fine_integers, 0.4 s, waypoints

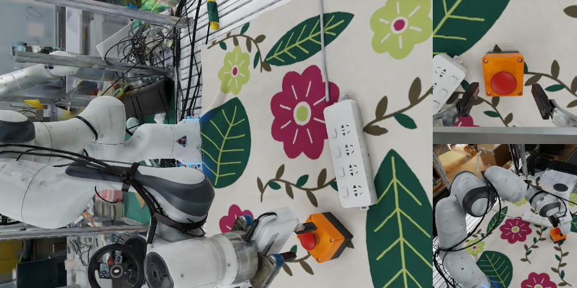R 525 -215 104, -1 0 -100, -60 -80 0, 79. Camera 1058 -13 673, -83 0 -56, 56 0 -83
52462,-21452,10442,29804,-9916,-191,7929

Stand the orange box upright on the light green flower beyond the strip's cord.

52544,-21466,4739,29897,-9647,-53,7977
